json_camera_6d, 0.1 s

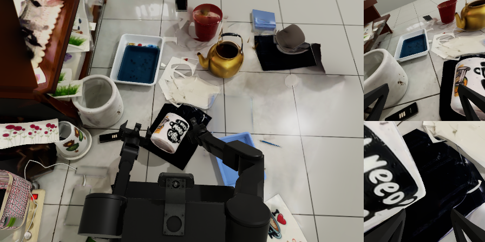R 61 53 1465, -34 -24 91, 86 -46 20, 64. L -212 23 1244, 8 -69 71, 94 30 18, 99. Camera 1438, 0 -42 -91
{"right": {"position": [0.061, 0.053, 1.465], "rotation": [-0.370, -0.856, -0.360, 0.864, -0.460, 0.205], "gripper": 0.064}, "left": {"position": [-0.212, 0.023, 1.244], "rotation": [0.337, -0.656, -0.676, 0.938, 0.296, 0.180], "gripper": 0.099}}

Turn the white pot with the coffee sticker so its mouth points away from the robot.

{"right": {"position": [0.045, 0.016, 1.469], "rotation": [-0.305, -0.880, -0.364, 0.907, -0.385, 0.170], "gripper": 0.065}, "left": {"position": [-0.212, 0.023, 1.244], "rotation": [0.337, -0.656, -0.676, 0.938, 0.296, 0.180], "gripper": 0.099}}
